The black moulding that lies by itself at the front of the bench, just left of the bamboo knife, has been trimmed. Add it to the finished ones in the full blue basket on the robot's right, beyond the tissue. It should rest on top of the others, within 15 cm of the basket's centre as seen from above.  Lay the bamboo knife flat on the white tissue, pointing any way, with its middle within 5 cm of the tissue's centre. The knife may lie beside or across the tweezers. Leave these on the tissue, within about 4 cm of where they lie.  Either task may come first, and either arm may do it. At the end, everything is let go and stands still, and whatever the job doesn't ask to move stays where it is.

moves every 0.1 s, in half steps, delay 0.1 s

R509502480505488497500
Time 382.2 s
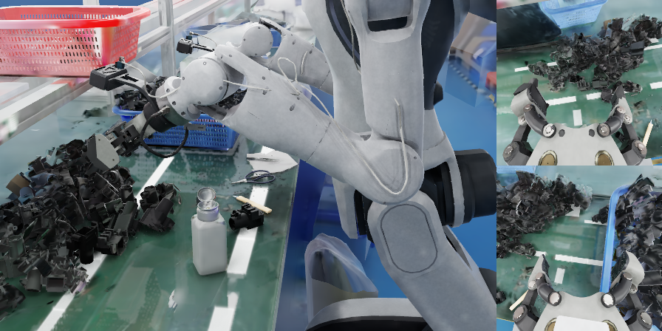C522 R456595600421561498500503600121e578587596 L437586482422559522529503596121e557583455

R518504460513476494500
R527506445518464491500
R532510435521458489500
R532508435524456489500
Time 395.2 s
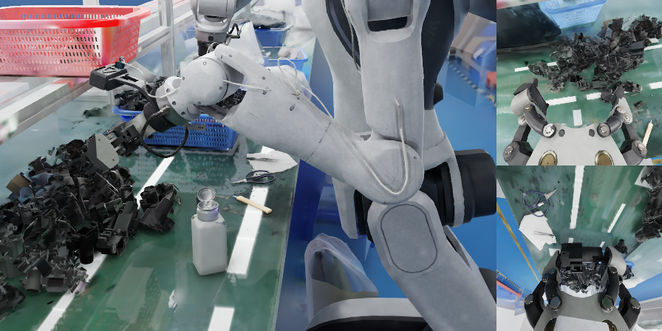C522 R473592586490600502401490496076e526508643 L437586482422559522529503596121e557583455

R455482616499522506490
R457488615499522506490
R454492614497522507490
R456496613496520505490
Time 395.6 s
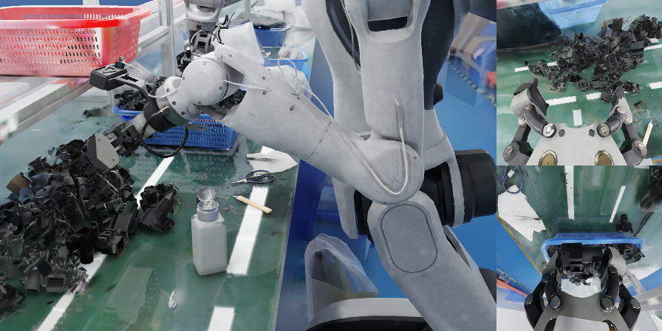C522 R464589608487599503401487509076e536509649 L437586482422559522529503596121e557583455

R457498615498518504490
R457500615498518504490
R456500613498520504490
R464500593498516504490
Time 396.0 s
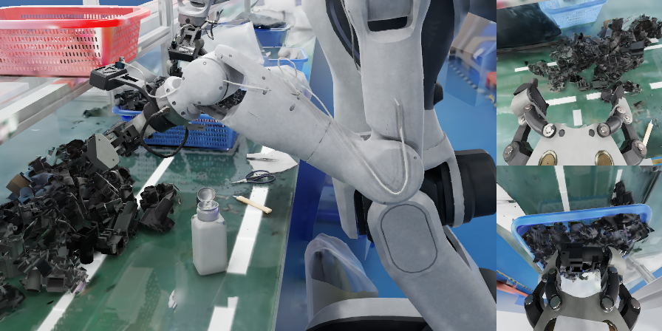C522 R455589631484599503403484521076e539510651 L437586482422559522529503596121e557583455

R472500575499512503490
R486500537498506501490
R495500510
hold
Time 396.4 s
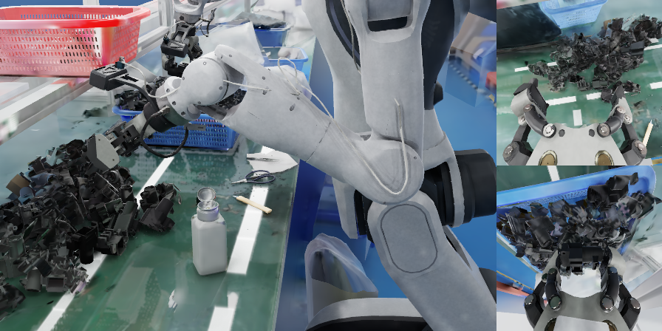C522 R451589643483599503405483528076e538512651 L437586482422559522529503596121e557583455

hold
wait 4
R490524506
R481546512
R486554511
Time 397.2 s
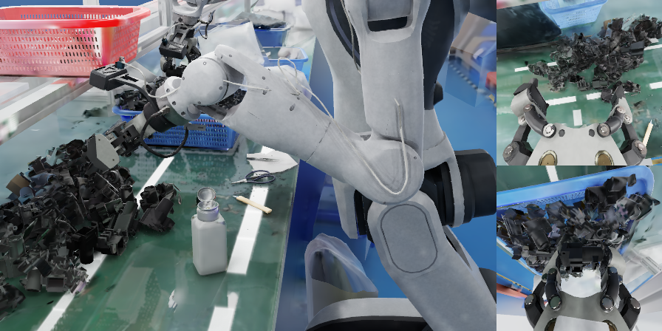C522 R449592644482598502405482527076e537513650 L437586482422559522529503596121e557583455

R489548505
R492538503
R496532500
R499520503502502499518e490492495
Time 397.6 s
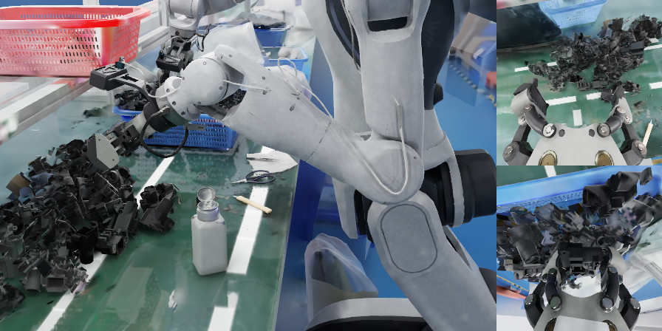C522 R446600645482598502405483527076e533516648 L437586482422559522529503596121e557583455

R505514508503502498518e493490497
R504502507503500498515
R498496501
hold
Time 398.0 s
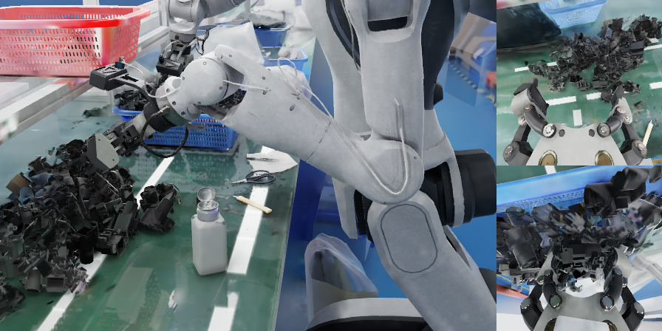C522 R447602645483599503405483528093e532515648 L437586482422559522529503596121e557583455

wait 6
R504470500
R511440498
R518422484499508503500
R528420470498514504500
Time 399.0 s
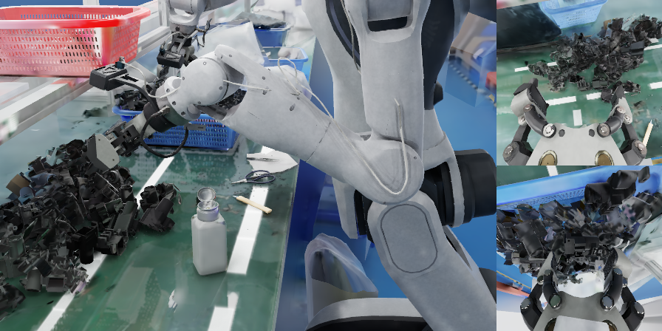C522 R448595644484599504406484529093e534512649 L437586482422559522529503596121e557583455

R541454438496528500493
R553486415496544500493
R563506401496544498489
R562506399493544497493
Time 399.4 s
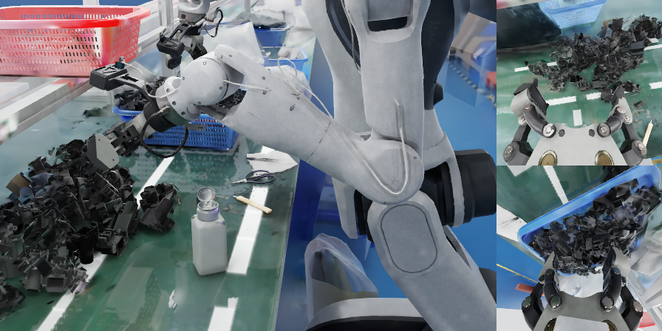C522 R457587631485599506417484553086e539508651 L437586482422559522529503596121e557583455

R560510400493544497490
R557512400494546499493
R557522395496546498491
R557528395495544496494
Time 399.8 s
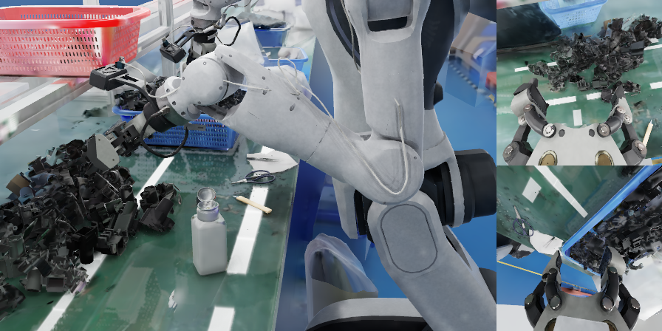C522 R470590608488599507447488584073e537508650 L437586482422559522529503596121e557583455

R554534398495544496491
R549540398494546499493
R548546396493544497491
R549550398493544497494
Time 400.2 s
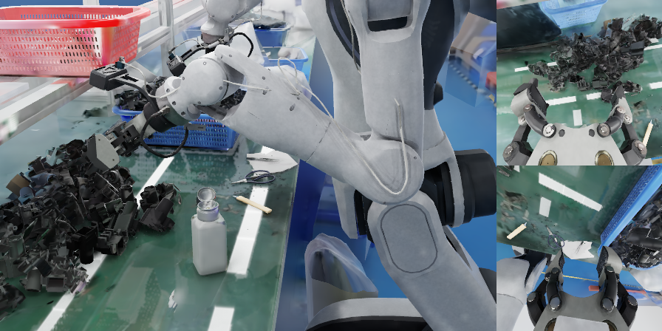C522 R479596591491599507477491597063e530510646 L437586482422559522529503596121e557583455

R546554400495546496492
R544552408501548497494
R541556408503562501492e408432373
R550568400506576498494e410484377
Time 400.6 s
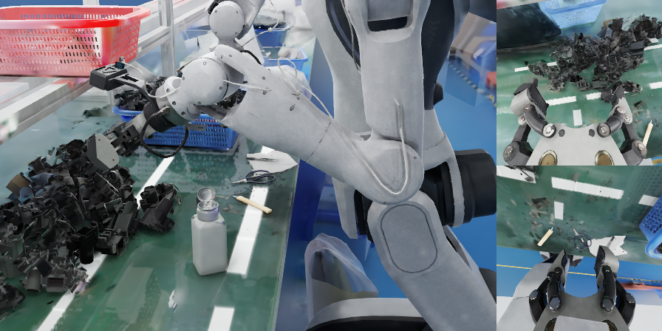C522 R487604571496600499501501600054e518505635 L437586482422559522529503596121e557583455

R559578392508584497492e412516371
R570586382508590495494e412532357
R579592379511594491492e416546345
R584594378512596490494e427566343
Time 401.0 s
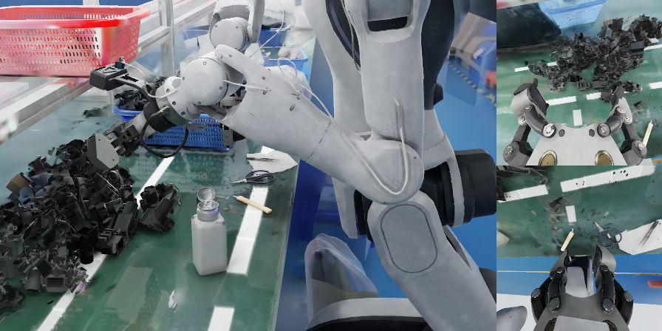C522 R491612554496600494531507595044e508505621 L437586482422559522529503596121e557583455

R580586395515586490494e443572361
R575572412514570491500e461574385
R552542448508536495500e481548432
R523514481
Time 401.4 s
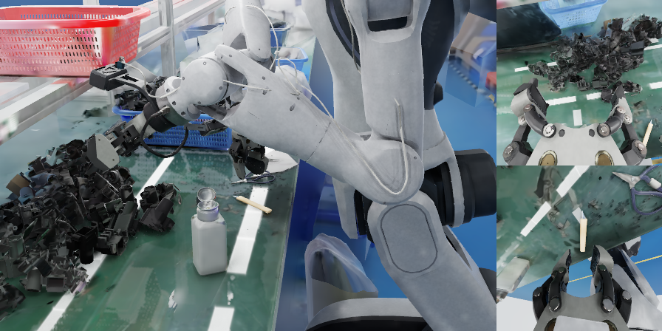C522 R502624537499600499571502570038e500514602 L437586482422559522529503596121e557583455

hold
hold
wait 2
R500526500500498500500
R501552502
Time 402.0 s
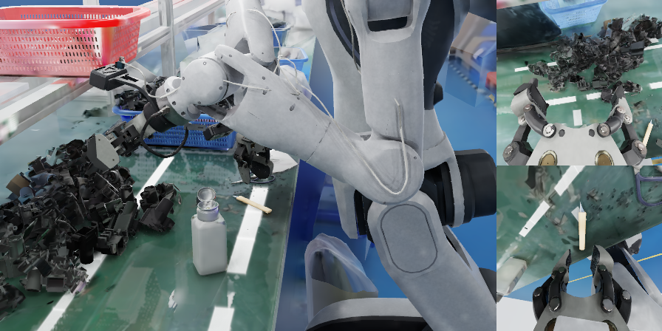C522 R503626535499600499572501570038e499517600 L437586482422559522529503596121e557583455

R507560503
R507556503
R506540501
R506528501
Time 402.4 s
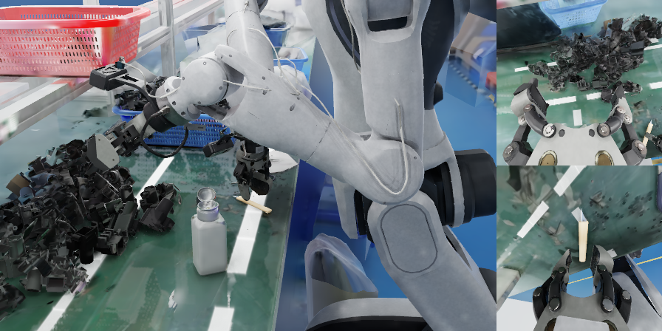C522 R503637536499600499571501570038e499524598 L437586482422559522529503596121e557583455

R502514499
R503506501
hold
hold
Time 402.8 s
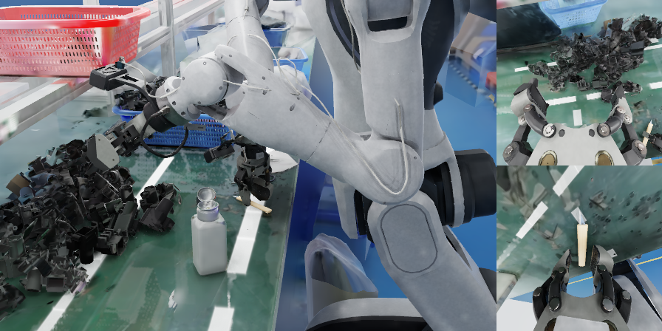C522 R503639536499600500571501570038e499526597 L437586482422559522529503596121e557583455

R501502502
R501504502
R500504500501498497463
R500502500501498497463
R500500500500500500478
R500500500500500500488
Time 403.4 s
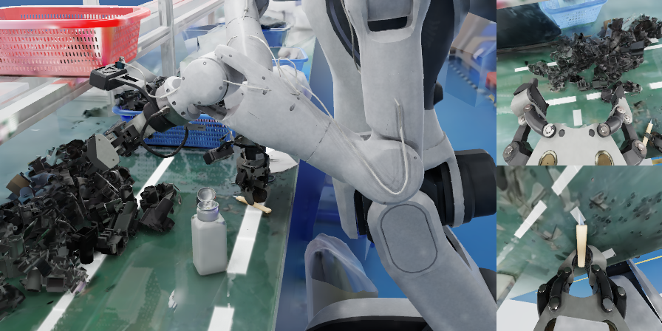C522 R503640536500600500571500571014e499526597 L437586482422559522529503596121e557583455

R500500500500500500488
R500500500500500500488
R500470500
R500438500
R496416509499492503490
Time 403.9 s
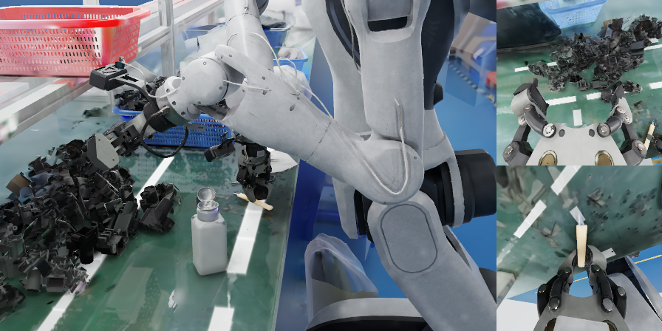C522 R504636536501600500571499571014e499523598 L437586482422559522529503596121e557583455

R497408521499484503490
R501436542499468503490
R503468557498454504490e518466562
R511488569499452503490e521478563
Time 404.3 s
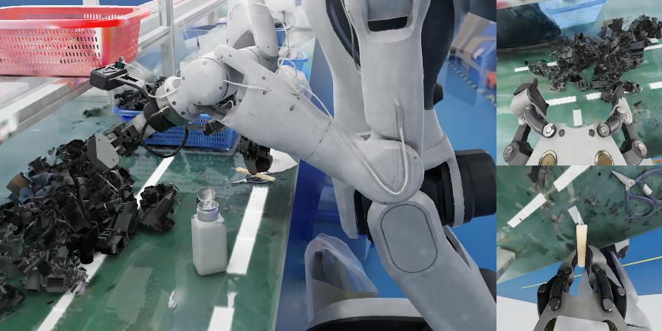C522 R505622541499600499555501583014e500512605 L437586482422559522529503596121e557583455

R513496570499454503490
R513498570501454502490
R513498570501454502490e521450529
R512498571499452503490e519434514
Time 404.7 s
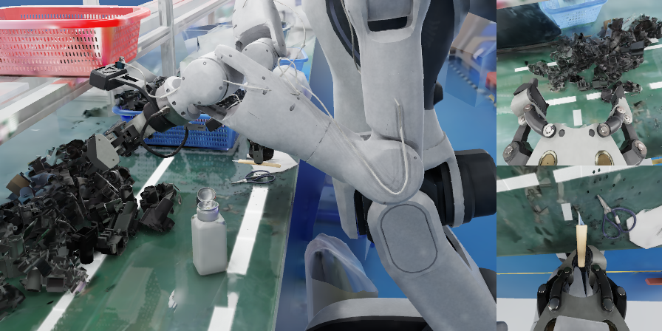C522 R508621554497600498521503598014e505507616 L437586482422559522529503596121e557583455

R509498575502450503490
R511498574502452503490
R512498571501452502490
R513498572501452502490
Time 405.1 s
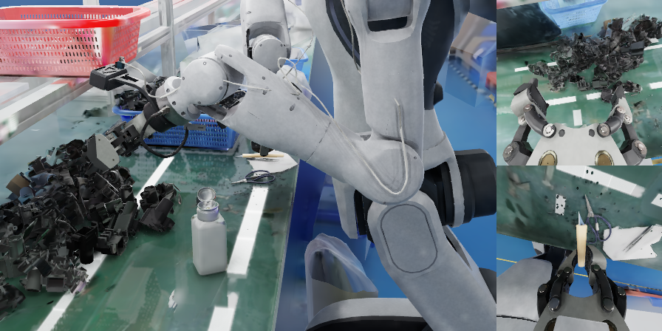C522 R510621568497600495482504598014e508495618 L437586482422559522529503596121e557583455

R510498572502452503490
R513498572502452503490
R513498572502452503490
R513498572504452502490e517468501
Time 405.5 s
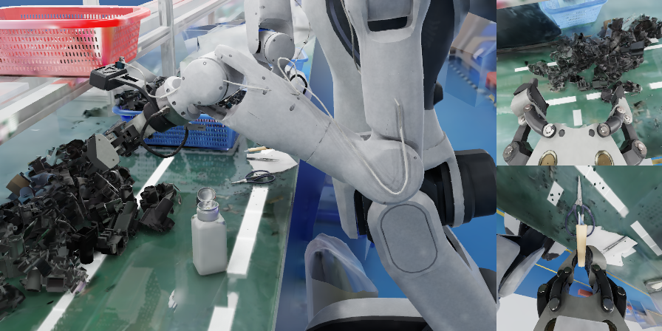C522 R513621581496600493447504585014e512486617 L437586482422559522529503596121e557583455

R513498572502452503490e515474502
R513498570499452503490
R514498571501452502490
R512508575504454502490
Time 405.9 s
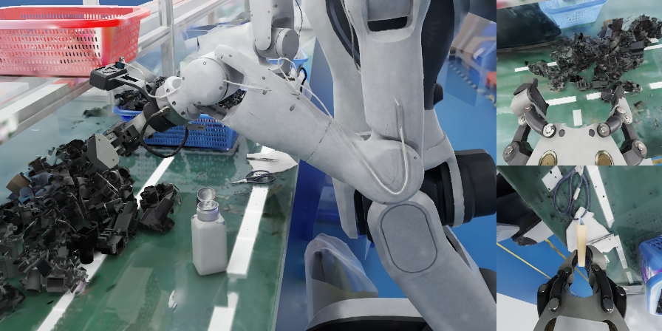C522 R516621595497600491419503559014e514482616 L437586482422559522529503596121e557583455

R511518578502456503490
R514528567501468502490e491526513
R513536558502482499490e490536521
R507524529500494500490
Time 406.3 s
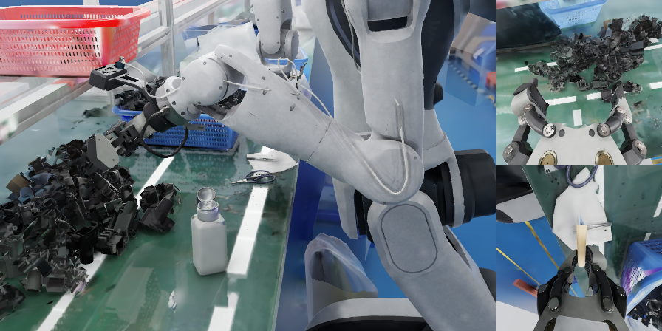C522 R518626610498600491405501532014e513483615 L437586482422559522529503596121e557583455

R504508510
hold
hold
R501520497
R498538497
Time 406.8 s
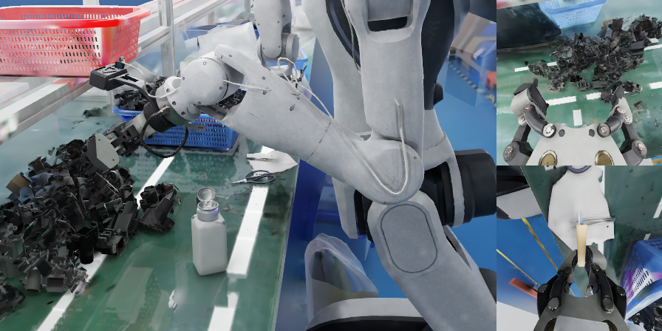C522 R518628611497600491405500532014e512487617 L437586482422559522529503596121e557583455

R499542498
R502538499
R502530499
R502522499
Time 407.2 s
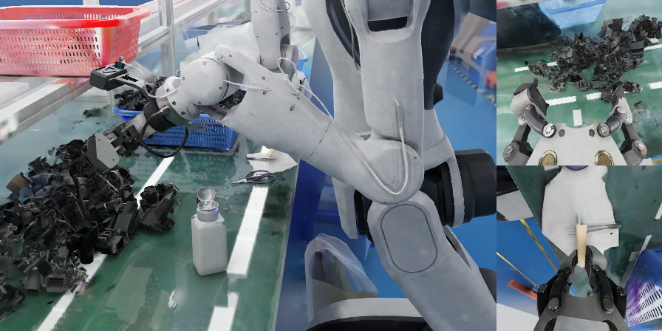C522 R518635611497600491405500531014e509494618 L437586482422559522529503596121e557583455

R500512500500500500516
R500504500500500500516
R498500501500500500512
hold
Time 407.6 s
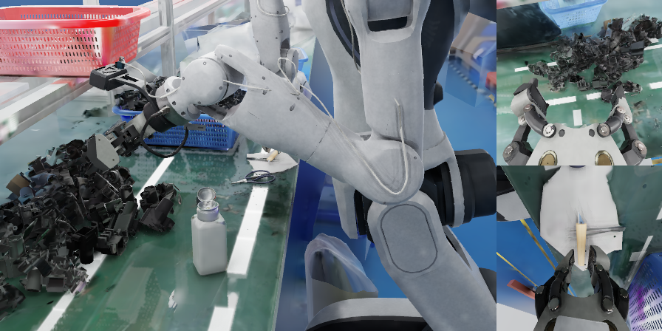C522 R518637611498600491405501531027e508496618 L437586482422559522529503596121e557583455

hold
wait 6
R500480500
R500458500
R500434500500500500514
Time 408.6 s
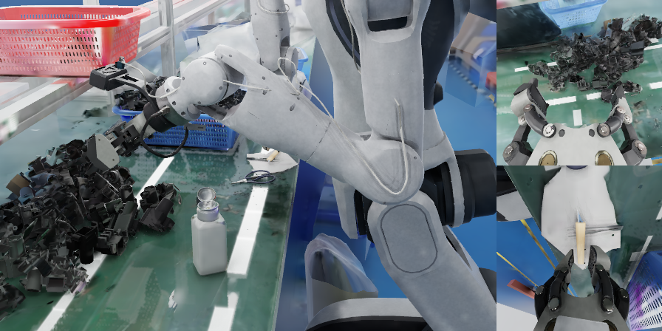C522 R518635611498600491405501532028e510493618 L437586482422559522529503596121e557583455

R497420499500500500514
R496412500501500502524
R494410502501500502518
R494428502501498502518e552428488
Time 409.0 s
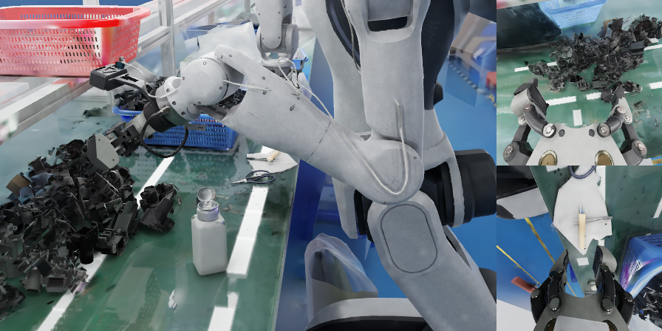C522 R519619610499600490405502532051e516478615 L437586482422559522529503596121e557583455

R493446504502498503510e545446493
R497472499501502502505
R500490500
hold
